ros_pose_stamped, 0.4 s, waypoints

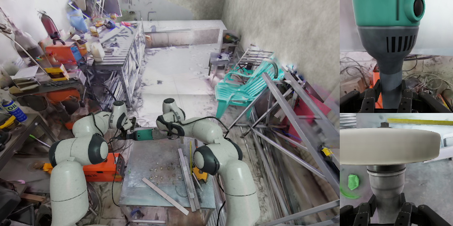R 696 -9 79, -3 0 -100, -100 -1 3, 44. L 701 341 61, -1 8 -100, -100 -2 1, 39. Camera -75 -44 1107, 70 3 -71, 2 -100 -2
right_pose: {position: {x: 0.6963, y: -0.0086, z: 0.0792}, orientation: {x: 0.711, y: -0.703, z: -0.011, w: 0.012}}
right_gripper: {position: 0.0436}
left_pose: {position: {x: 0.7009, y: 0.3409, z: 0.0608}, orientation: {x: -0.712, y: 0.701, z: 0.034, w: 0.025}}
left_gripper: {position: 0.0394}

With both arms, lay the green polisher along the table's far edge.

right_pose: {position: {x: 0.7062, y: -0.0024, z: 0.0567}, orientation: {x: 0.713, y: -0.701, z: 0.000, w: 0.004}}
right_gripper: {position: 0.0034}
left_pose: {position: {x: 0.7118, y: 0.3477, z: 0.0312}, orientation: {x: -0.715, y: 0.697, z: 0.041, w: 0.036}}
left_gripper: {position: 0.0001}
